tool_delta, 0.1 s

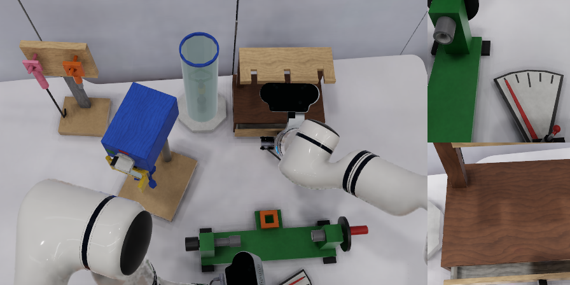R 137 884 380, 0 91 42, 100 -1 0, 18. L 76 890 62, 51 86 6, 14 -1 -99, 30. Camera 914, 0 92 39, 100 0 0

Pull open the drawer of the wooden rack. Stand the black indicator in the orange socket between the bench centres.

R473501488500500499490 L500498476501501500470
